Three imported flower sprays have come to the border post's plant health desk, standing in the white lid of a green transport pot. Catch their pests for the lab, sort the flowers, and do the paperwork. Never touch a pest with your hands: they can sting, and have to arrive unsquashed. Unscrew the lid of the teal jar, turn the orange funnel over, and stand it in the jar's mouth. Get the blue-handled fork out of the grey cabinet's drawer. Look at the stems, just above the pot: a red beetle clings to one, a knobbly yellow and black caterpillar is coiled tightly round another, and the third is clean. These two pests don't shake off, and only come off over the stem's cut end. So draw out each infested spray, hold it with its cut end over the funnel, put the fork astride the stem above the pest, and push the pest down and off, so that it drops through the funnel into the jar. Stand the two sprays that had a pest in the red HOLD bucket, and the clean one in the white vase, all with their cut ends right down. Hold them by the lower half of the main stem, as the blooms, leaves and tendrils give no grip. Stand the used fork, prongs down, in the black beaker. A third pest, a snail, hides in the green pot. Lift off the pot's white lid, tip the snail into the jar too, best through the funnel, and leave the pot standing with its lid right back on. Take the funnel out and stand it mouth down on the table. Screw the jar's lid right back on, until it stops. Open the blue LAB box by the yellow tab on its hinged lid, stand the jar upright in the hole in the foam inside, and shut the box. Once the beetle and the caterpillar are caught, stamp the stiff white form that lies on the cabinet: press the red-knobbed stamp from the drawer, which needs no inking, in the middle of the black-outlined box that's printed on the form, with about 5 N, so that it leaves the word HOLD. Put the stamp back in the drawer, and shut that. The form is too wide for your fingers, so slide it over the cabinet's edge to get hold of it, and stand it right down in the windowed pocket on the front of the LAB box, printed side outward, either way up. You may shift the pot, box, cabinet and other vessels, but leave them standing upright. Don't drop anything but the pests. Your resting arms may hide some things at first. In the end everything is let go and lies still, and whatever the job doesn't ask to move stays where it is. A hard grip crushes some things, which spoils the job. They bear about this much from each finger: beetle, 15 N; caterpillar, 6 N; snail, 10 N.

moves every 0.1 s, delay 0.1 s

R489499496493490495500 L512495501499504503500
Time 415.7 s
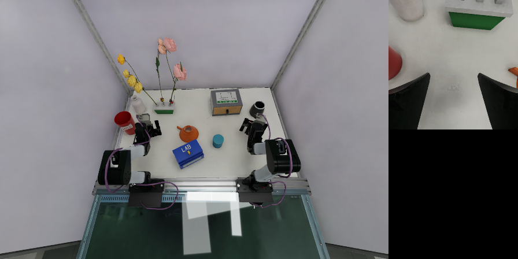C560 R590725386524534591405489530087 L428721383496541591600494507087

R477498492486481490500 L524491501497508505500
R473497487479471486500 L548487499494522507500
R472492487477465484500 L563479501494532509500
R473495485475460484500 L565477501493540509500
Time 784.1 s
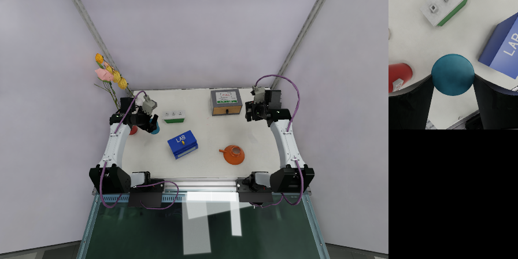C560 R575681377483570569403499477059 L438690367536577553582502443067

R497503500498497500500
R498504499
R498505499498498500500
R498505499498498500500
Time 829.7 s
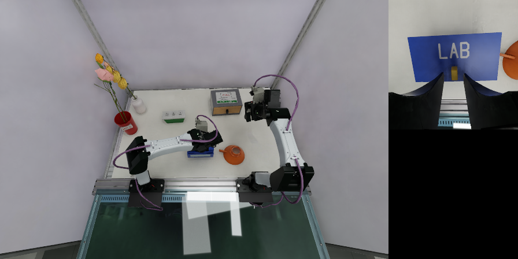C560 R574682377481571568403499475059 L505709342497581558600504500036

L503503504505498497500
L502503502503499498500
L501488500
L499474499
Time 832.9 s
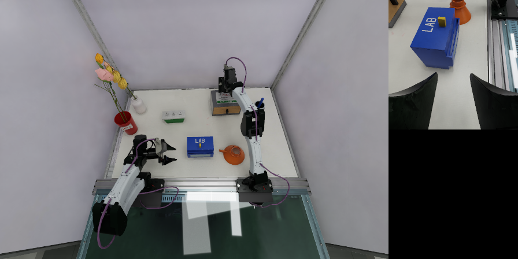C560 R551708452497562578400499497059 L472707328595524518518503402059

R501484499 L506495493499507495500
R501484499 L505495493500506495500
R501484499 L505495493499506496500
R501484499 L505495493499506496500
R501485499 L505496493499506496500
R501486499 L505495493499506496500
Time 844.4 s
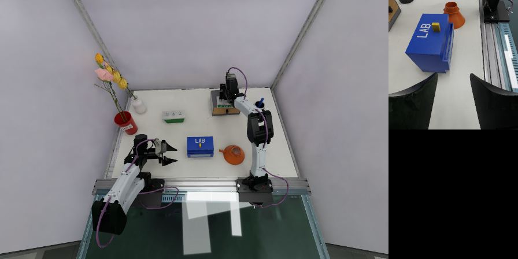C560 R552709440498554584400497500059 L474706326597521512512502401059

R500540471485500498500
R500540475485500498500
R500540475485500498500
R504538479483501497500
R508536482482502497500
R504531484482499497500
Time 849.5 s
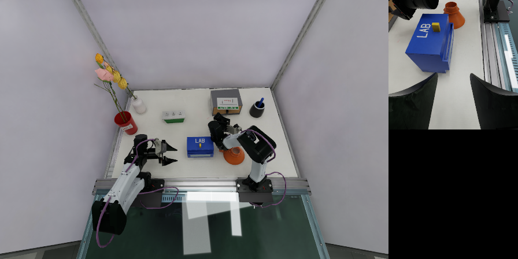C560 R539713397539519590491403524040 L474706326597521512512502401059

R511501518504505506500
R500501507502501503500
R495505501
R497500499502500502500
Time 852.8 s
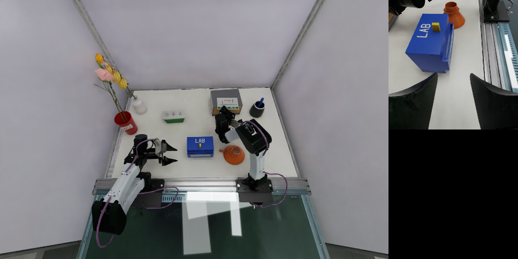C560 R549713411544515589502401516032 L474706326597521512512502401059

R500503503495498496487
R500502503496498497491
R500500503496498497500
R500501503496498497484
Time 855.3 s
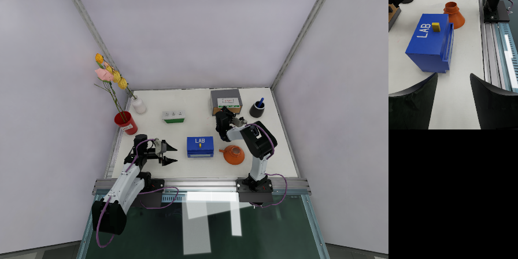C560 R549707410544517588499402520003 L474706326597521512512502401059

R499487502505500503498
R500487502505500503498
R500487502505500503498
R500487502505500503498
R500487502505500503498
R500487502505500503498
R500488502505500503498
R500489502504500502498
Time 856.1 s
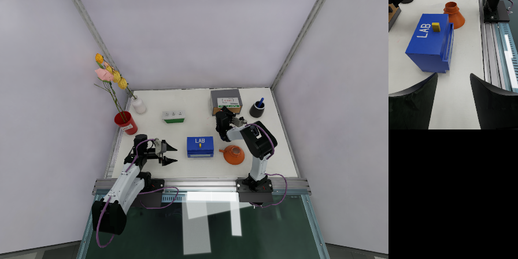C560 R549706410544516589499402519003 L474706326597521512512502401059

R500492501503500502498
R500495501
R500496501
R500496501
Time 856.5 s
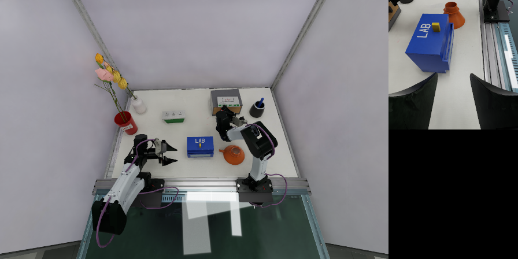C560 R549705411543515589500401517003 L474706326597521512512502401059

R500496501
R500496501
R500496501
R500497500
R500498500
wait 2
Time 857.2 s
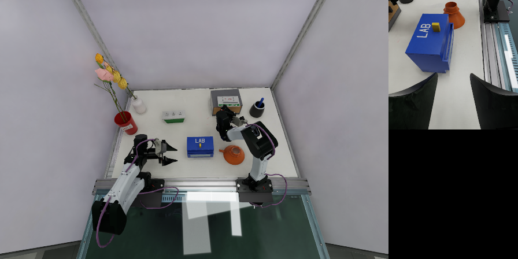C560 R549704411543515589501401516003 L474706326597521512512502401059

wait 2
R487497494495494494498
R474494487489488488498
R467488478484480479498
R465485471481475473498
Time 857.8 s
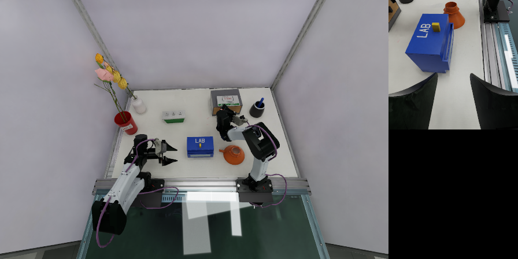C560 R547701410540515590497402518003 L474706326597521512512502401059

R464488474482471469498
R466495479483470467498
R467506480483470465498
R466509480483469464498
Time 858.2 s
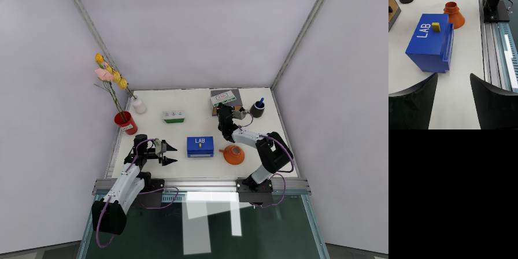C560 R539689403521517596471407522003 L474706326597521512512502401059

R467504477485468465498
R469497476487467466498
R471496475488466467498
R472498473488466467498
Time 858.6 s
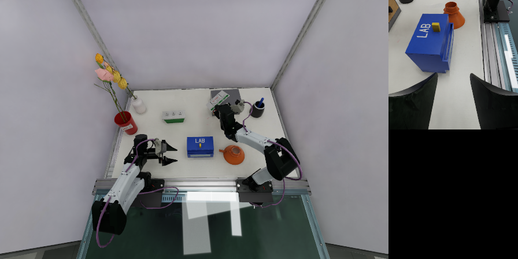C560 R532686398500524597441422519003 L474706326597521512512502401059

R473503472488466466498
R475505470488466466498
R477506467489465466498
R477505465490465467498
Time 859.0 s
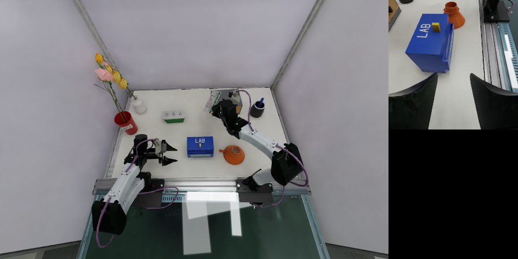C560 R525681393479534592419442503003 L474706326597521512512502401059

R478507463490464468498
R478508462489464468498
R480508460490463469498
R481511458490463469498
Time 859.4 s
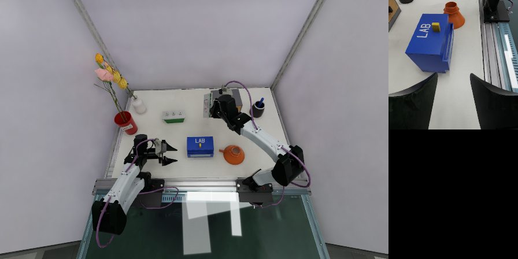C560 R520677384464546581409465479003 L474706326597521512512502401059

R482517456489462470498
R484522454488462469498
R485523451488462470497
R486521449488461471498
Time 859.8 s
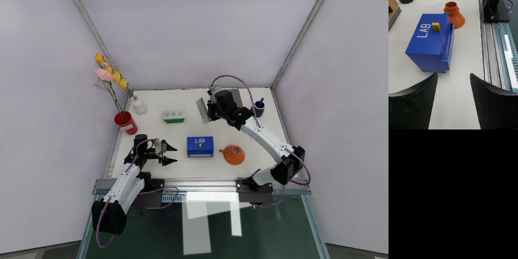C560 R515674374452559565414485450003 L474706326597521512512502401059

R488519445488461472498
R490517444488461473498
R492518441488461473498
R494517439487461473498
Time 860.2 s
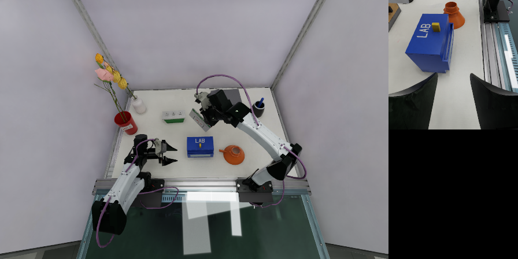C560 R510672360447573544435498424003 L474706326597521512512502401059

R496518437486462472498
R498518436486463471498
R503521440487466468498
R508524443489468466498
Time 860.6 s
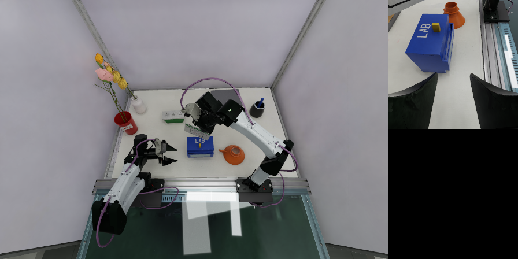C560 R506671345452585522465504406003 L474706326597521512512502401059

R508538453488470471498
R508550462487472475498
R512550482489481482498
R512546494491488488498
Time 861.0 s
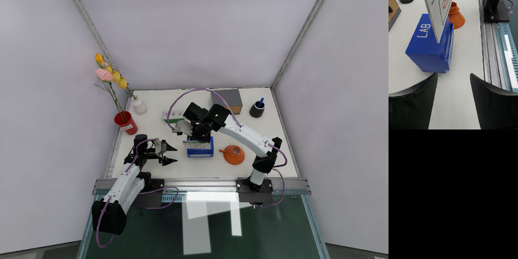C560 R505677332467594505493502400003 L474706326597521512512502401059

R509540500493494492498
R503533502495496496498
R501525502497497498498
R500520500497497499498
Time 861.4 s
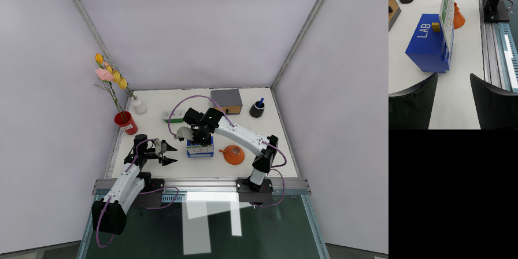C560 R508688333474597499499498400003 L474706326597521512512502401059

R501516498497497499498
R502514497496498499498
R503511495496498498498
R504509494496498498498
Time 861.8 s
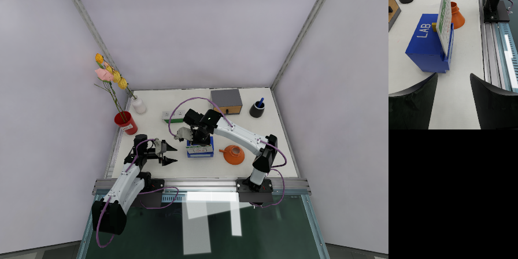C560 R507691334473596499500499400003 L474706326597521512512502401059

R504508492496498497498
R505508492495498497498
R503503494497499499498
R501498497499499500498
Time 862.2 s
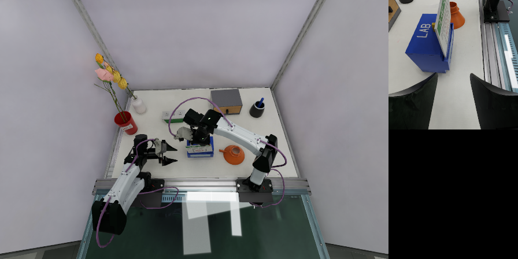C560 R506692335472596500500500400003 L474706326597521512512502401059

R501498497
R502499496
R502500496
R502500496
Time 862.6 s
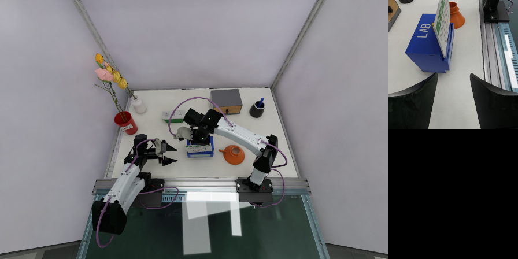C560 R506691335471596500500500400003 L474706326597521512512502401059

R502500496
R502500496
R502500496
R502500496
R502500496
R502501496
R502501496
R502501496
R502501496
R502501496
R502502496
R502502496
R502502497
R502502497
R502502496
R502502496
R502502496
R502502496
R502502496
R502502497
R502502498
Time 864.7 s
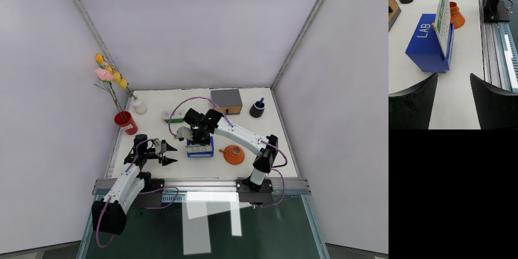C560 R506691335471596500501500400003 L474706326597521512512502401059

R501501499
R501501499
hold
hold
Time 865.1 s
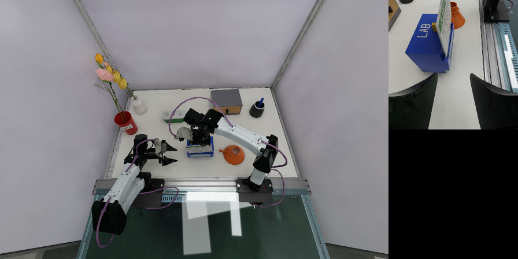C560 R507691334472596499501499400003 L474706326597521512512502401059

hold
R501501500
R503500501
R506505500499499498498
R510510499498499496498
R506511502499500498498
R501512504500500500498
R499512504
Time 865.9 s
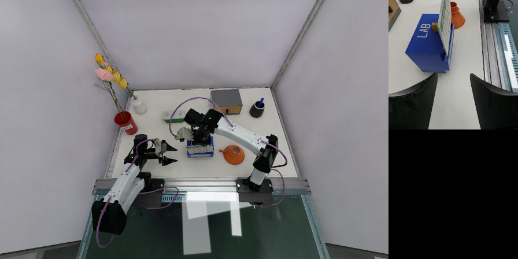C560 R508692334473596498502499400003 L474706326597521512512502401059

R497510504
R498511503
R499512503
R499512503
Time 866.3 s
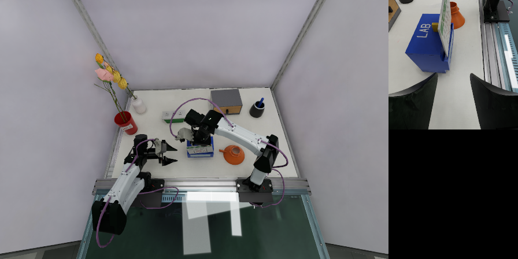C560 R508693335472596498503499400003 L474706326597521512512502401059

R499511503
R499511503
R500511503
R501507502
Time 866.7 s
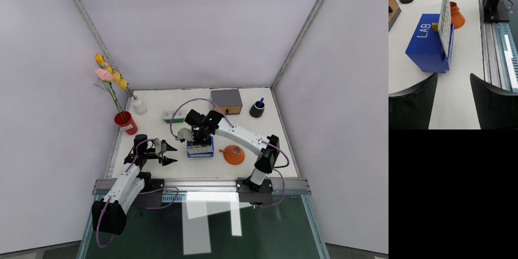C560 R507693335471596499503499400003 L474706326597521512512502401059

R503502500499502498498
R503502500
R503502501
R503502501
R502502501
R502502501
R502502501
R502502501
R502503501
R502503501
R502503501
R502502501
R502503501
R502502501
R503507505500504496498
R505511509500506494498
R501511513502504495498
R497511517504503497498
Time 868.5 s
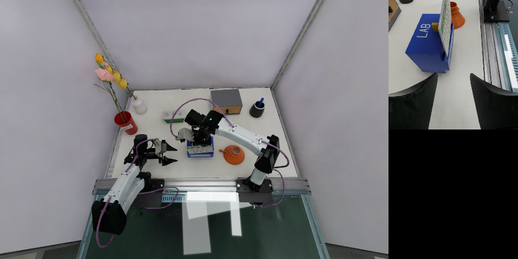C560 R508693335472596499502499400003 L474706326597521512512502401059

R499515514502502496498
R501516510501502495498
R502516508502502496498
R502516508503502498498
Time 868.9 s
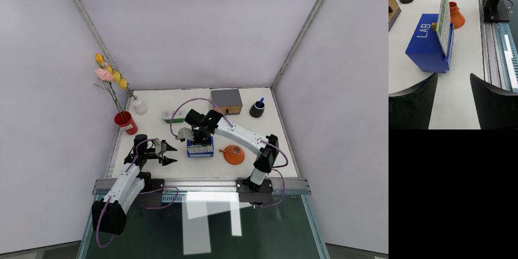C560 R508694335473596499501499400003 L474706326597521512512502401059

R502516508503502498498
R502513508503502498498
R501507508503502499498
R500506508503502499498
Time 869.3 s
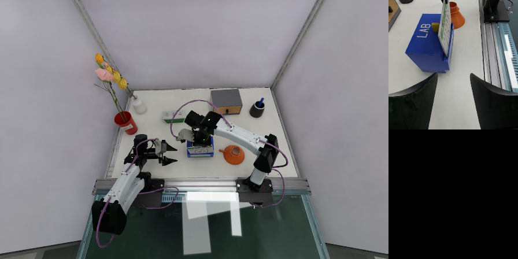C560 R508696335474597498501499400003 L474706326597521512512502401059

R500500504502501501498
R499495500500500502498
R499495501
R499495501
R499495501
R500496501
R500497501
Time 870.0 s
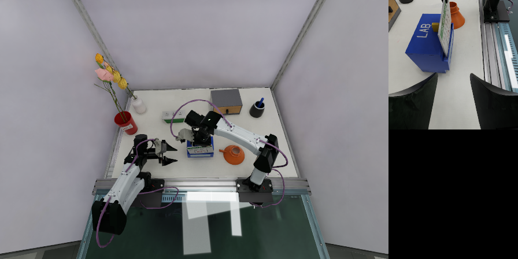C560 R508696335474596498501498400003 L474706326597521512512502401059

R500497501
R500497501
R500497501
R500497501
R500497501
R500497501
R500497501
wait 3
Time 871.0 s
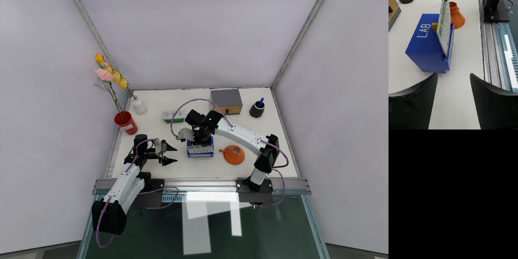C560 R508695335473596498501499400003 L474706326597521512512502401059

hold
R493506504502502499498
R485512507504503499498
R483513506504503498498
R482515508504503498498
R485519505502503497498
R490522504501503495498
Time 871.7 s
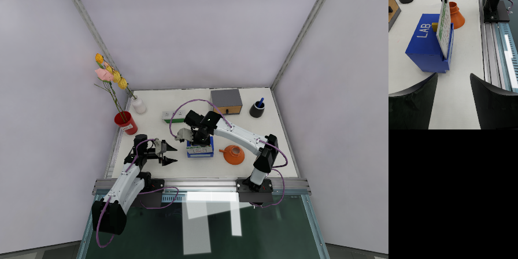C560 R506695335472596499501499400003 L474706326597521512512502401059

R492522504501503495498
R492524504501503496498
R492526504502503496498
R493529504502502496498
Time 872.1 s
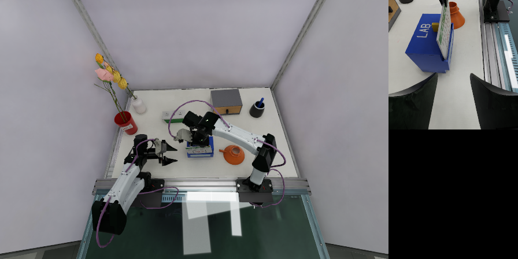C560 R506697335474596499500499400003 L474706326597521512512502401059

R493531503501501500498
R493530503500500504498
R495528503500500507498
R496522503500500509497
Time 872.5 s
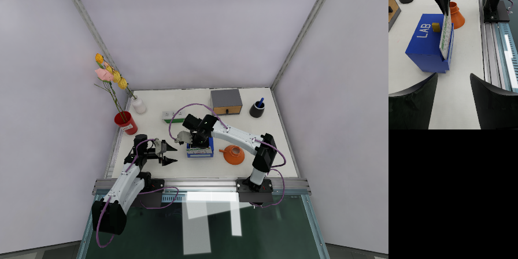C560 R507702335474597499500499400003 L474706326597521512512502401059

R495523502499499510498
R495521502500499509498
R496519501500499509498
R496516501500499509498
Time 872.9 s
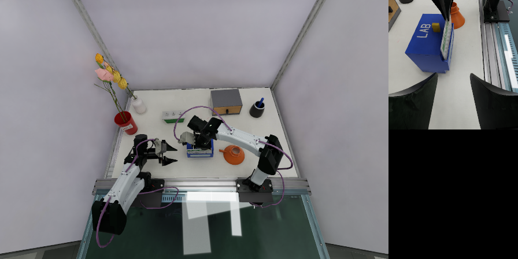C560 R508706335467595499499498400003 L474706326597521512512502401059

R497516501500499509497
R497517501500498508498
R496515501500498506497
R496513501500499503498
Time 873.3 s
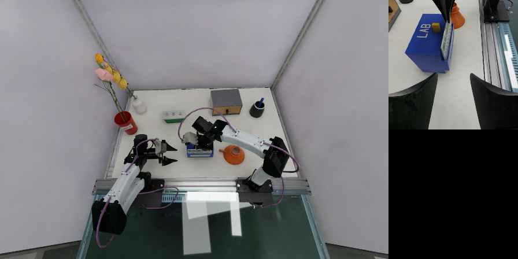C560 R509708335460592499499498400003 L474706326597521512512502401059

R495512501
R495512501
R495506501
R495500500501498502498
R495500500
R495500500
R495500501
R495500500
R495500501
R495500501
R495500501
R495500501
R495500501
R496500501
R496500501
R496500501
R496500502
R493504499500500503514
R490508497500501504508
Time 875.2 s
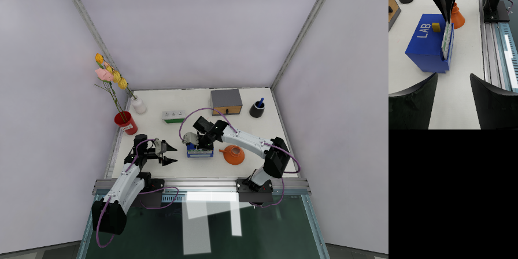C560 R509708335459591498500498400003 L474706326597521512512502401059

R490508497500501504506
R497511494
R504499495498501497500
R510488498497501496500
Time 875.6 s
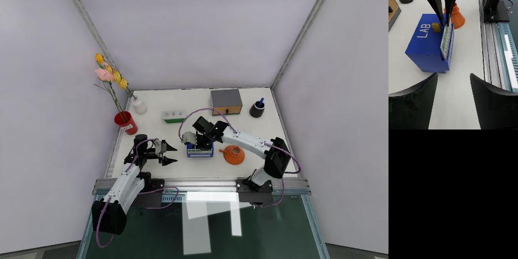C560 R505708336454589500501501400010 L474706326597521512512502401059

R512478498497501495500
R513472498497501496500
R517468496497501495510
R523465494496502494510
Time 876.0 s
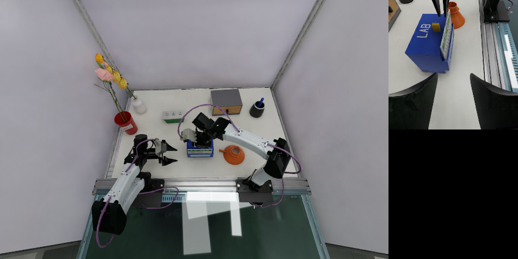C560 R504699337452588501503502400011 L474706326597521512512502401059

R525461494495502492520
R526459494494502491513
R526467492493501491516
R525479491492501490508
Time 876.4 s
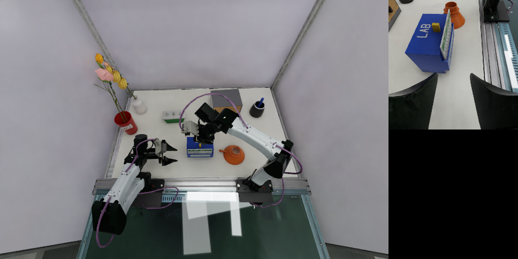C560 R507682338450586504502505400033 L474706326597521512512502401059

R521500491490501488506
R516512492490501488500
R512517494491502489500
R509517495493502490500
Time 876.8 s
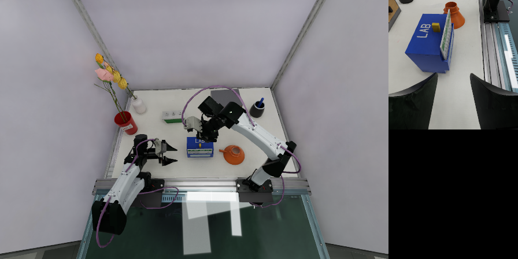C560 R511676337451587502502503400039 L474706326597521512512502401059

R511510494495502492500
R513504493496502493500
R513504493496502494500
R511504494497502494500
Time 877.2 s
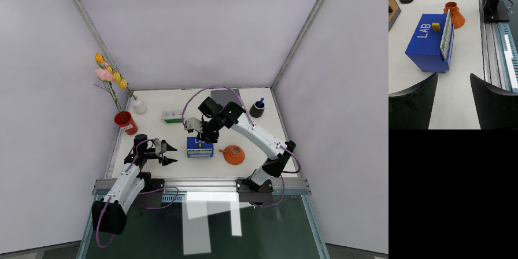C560 R512676336453588500503501400039 L474706326597521512512502401059

R510504496497502495500
R509504496497502495500
R509504497497502495500
R509504496498502495500
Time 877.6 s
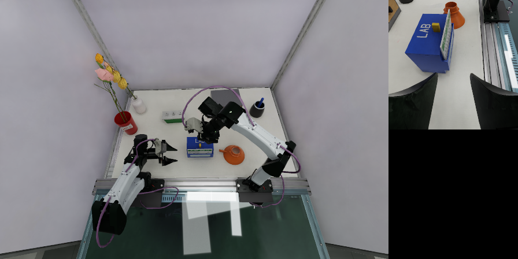C560 R512676336454589499503501400039 L474706326597521512512502401059

R508504497498502495500
R508504497498502495500
R509504497498502495500
R509504497498502495500
R509504497498502495500
R508504497498502495500
R508504497498502495500
R508504498498502496500
R507503499498502496500
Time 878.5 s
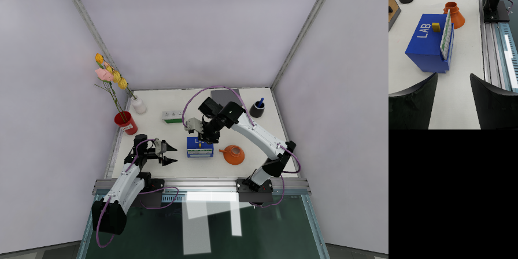C560 R513676335455589499503500400039 L474706326597521512512502401059

R506503499499502496500
R506503499499502496500
R505503499499502497500
R506503500499502497500
